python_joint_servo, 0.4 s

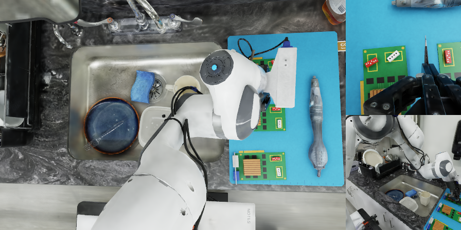R joints -3 29 -25 -111 -26 148 -91, 578 -358 62, 2 -47 -88, -100 5 -5, 4. Camera 444 -185 865, 8 13 -99, 2 -99 -13
arm.servo_j([-0.049, 0.507, -0.445, -1.930, -0.446, 2.580, -1.587])
arm.gripper.move(0.004)

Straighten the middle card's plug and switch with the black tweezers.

arm.servo_j([0.062, 0.575, -0.539, -1.960, -0.610, 2.653, -1.476])
arm.gripper.move(0.000)
